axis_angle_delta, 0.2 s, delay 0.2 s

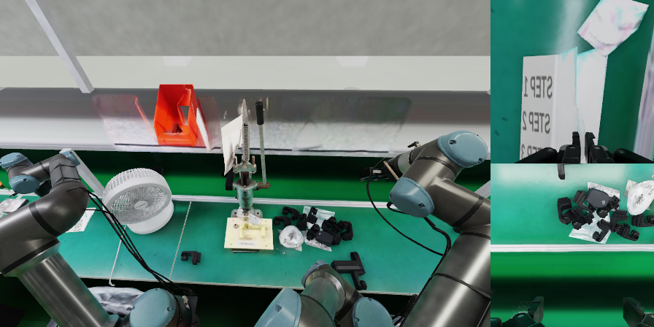R 375 -387 425, 49 1 -87, 0 100 1, 88. L 431 1005 107, 0 0 -100, 99 14 0, 9. Camera -102 28 963, 70 5 -71, 5 -100 -2

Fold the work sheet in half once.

left position: 0.6 0.1 -0.7; rotation: 0.24 0.70 -0.68 0.1; gripper: 0.0
